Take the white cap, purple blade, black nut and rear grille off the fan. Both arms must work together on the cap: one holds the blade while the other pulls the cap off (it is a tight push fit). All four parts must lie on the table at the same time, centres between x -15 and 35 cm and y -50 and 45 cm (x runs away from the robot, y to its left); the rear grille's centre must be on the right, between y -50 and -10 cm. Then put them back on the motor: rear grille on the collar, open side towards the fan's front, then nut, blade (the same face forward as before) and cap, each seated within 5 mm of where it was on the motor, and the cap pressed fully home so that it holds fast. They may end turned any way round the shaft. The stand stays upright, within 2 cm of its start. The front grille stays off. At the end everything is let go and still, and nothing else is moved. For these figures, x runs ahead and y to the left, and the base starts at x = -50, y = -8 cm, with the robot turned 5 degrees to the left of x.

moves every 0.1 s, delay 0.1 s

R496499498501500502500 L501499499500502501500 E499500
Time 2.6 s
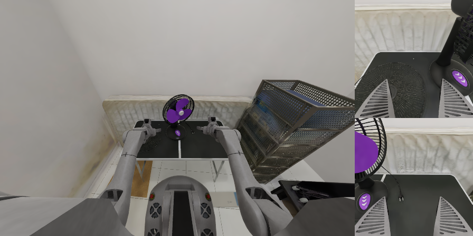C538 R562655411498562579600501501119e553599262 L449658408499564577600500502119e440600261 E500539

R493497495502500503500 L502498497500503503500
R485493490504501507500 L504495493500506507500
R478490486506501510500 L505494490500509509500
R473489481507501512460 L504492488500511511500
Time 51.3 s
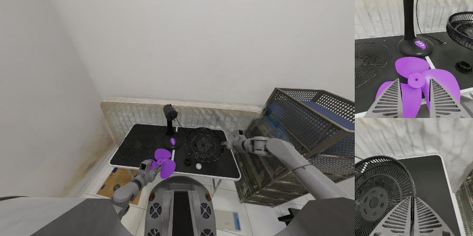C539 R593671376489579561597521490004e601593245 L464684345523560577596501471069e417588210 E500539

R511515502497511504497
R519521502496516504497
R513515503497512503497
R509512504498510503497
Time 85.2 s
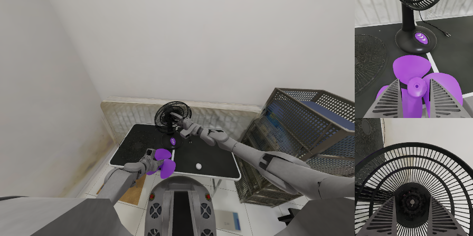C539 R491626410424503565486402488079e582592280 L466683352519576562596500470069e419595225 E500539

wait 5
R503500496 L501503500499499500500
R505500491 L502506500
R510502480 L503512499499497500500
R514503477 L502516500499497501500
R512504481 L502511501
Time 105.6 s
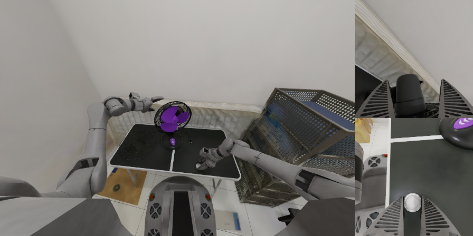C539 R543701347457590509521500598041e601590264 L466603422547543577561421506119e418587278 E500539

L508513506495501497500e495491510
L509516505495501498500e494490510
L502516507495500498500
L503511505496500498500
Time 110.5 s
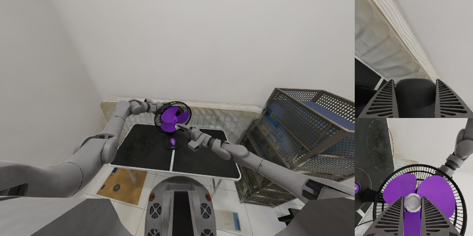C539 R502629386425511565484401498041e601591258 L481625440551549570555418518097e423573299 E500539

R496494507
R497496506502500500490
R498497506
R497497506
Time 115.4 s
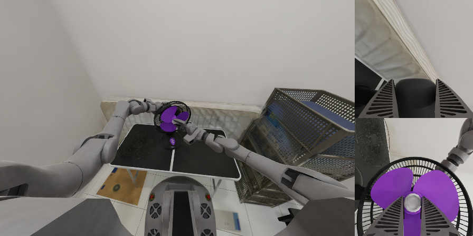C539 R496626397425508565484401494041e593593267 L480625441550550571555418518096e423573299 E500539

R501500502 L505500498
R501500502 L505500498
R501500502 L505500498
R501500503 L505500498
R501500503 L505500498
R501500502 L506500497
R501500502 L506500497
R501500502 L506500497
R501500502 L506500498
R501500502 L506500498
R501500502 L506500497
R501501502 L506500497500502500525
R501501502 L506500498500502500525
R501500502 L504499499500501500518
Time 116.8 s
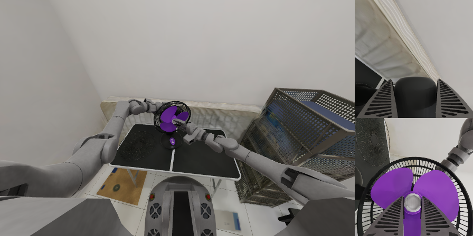C539 R496626397425508565484401494041e593593267 L480625440551550570555419518110e423573299 E500539

R502500502 L501498501
R501500502 L500498502
R501500502 L500498502
R501500502
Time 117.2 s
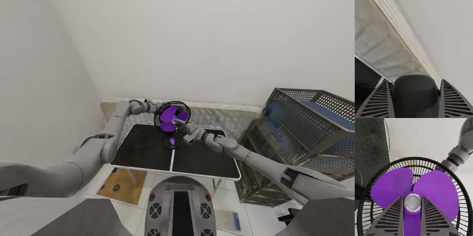C539 R496626397425508565484401494041e593593267 L481625440551550570555418518120e423573299 E500539

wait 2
R501500500
hold
R502500498
R502500497
R503501495
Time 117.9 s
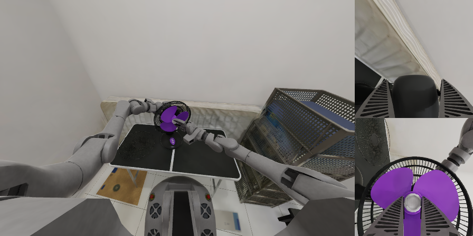C539 R496626397425508566484401494041e593593267 L481625440551550570555418518120e423573299 E500539

R502500495
R502500495
R501501496
R501500497
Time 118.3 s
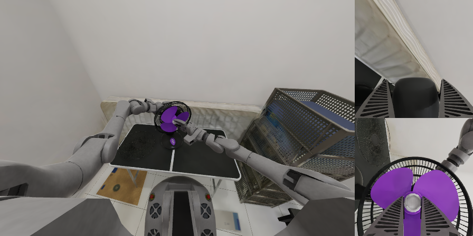C539 R496626396425508566484402494041e594593266 L481625440551550570555418518120e423573299 E500539

R501500498
hold
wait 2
R500500498501499500525 L498498497
R500500499501500500525 L496496494
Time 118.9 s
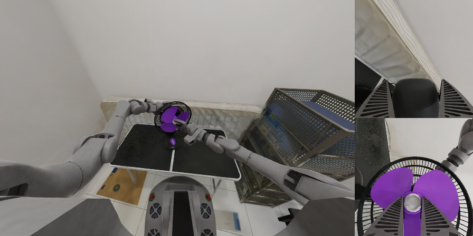C539 R497626396425508566484401494044e595593266 L481625440551550570555419518120e423573299 E500539

R499501499500500500518 L492492487
L489490481
L485487476
L483486472
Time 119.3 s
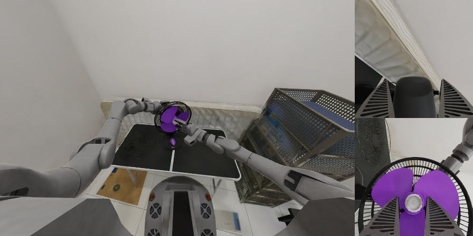C539 R497627395425508566484401494065e595593265 L477620436551549571555418518120e421577294 E500539

L490492481
R501499497 L490493481
R502499494 L486486476
R504501495 L489491482
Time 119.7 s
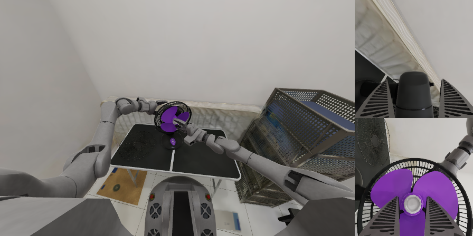C539 R496626394425508565484401494065e595593265 L471615428551549570555418518120e419581288 E500539

R508501489 L492494484
R511501481 L490490482
R514503474 L491492484
R513503474 L496497490
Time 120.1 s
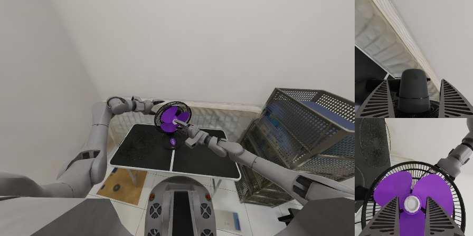C539 R499626389425508566484402493065e599592260 L467611422551550570555418518120e417583283 E500539

R512503478 L498498493e490497495
R508502487 L499498495e488495496
R507501490 L495500499
R507500490 L498500500
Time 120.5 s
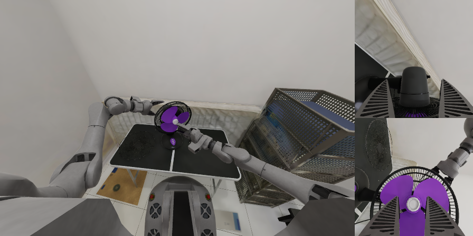C539 R502627381425508565484402494065e604591254 L466610420551550570555419518120e414582281 E500539

R507501490
R506501492
R505500494
R504500495
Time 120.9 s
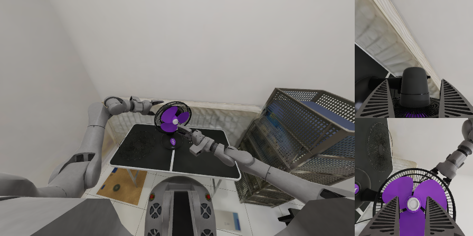C539 R504627377425508565484402494065e606590251 L466610420551550570555419518120e413582281 E500539

R504499496 Le494496499
R504499496 Le493496499
R504499496 L497500500
R504500496
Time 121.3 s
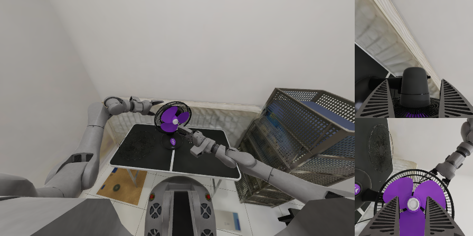C539 R505627375425508565484402494065e607589249 L465610420551550570555419518120e412581281 E500539

R503500499
R503500500
R502499501
R502499501
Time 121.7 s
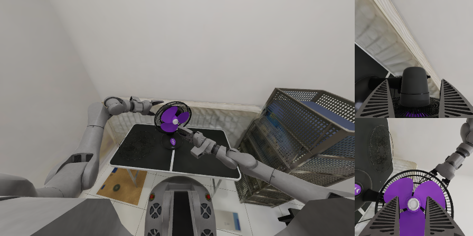C539 R505627374425508565484402494065e608589248 L466610419551550570555419518120e412581280 E500539

R502499502
R502499502
hold
hold
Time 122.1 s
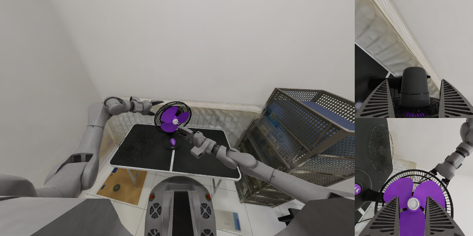C539 R505627374425508566484401494065e608589248 L466610419551550570555419518120e412581280 E500539

hold
hold
hold
hold
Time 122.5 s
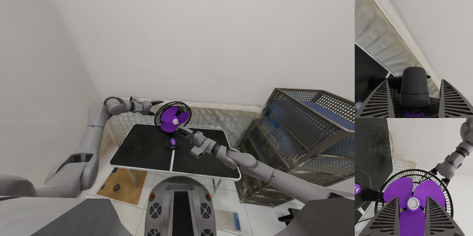C539 R505627375425508566484401494065e608589248 L466610419551550570555418518120e412581280 E500539

hold
hold
hold
hold
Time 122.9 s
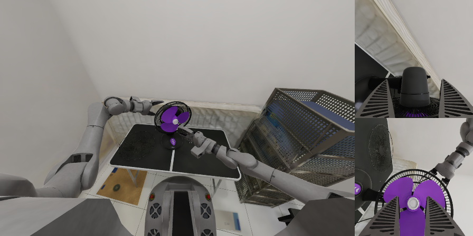C539 R505626375425508566484401494065e608589248 L466610419551550570555418518120e412581280 E500539

done
